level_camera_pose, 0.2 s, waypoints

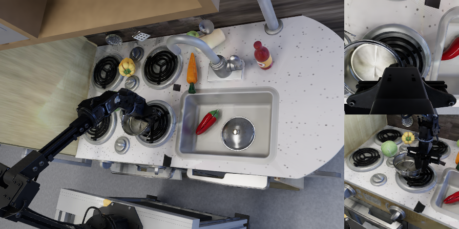R -416 650 217, 0 100 -3, 100 0 -10, 8. Camera 765, -45 85 28, 88 47 0
R396662304500600497600500490008

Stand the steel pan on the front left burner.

R396656305500600501599500490000
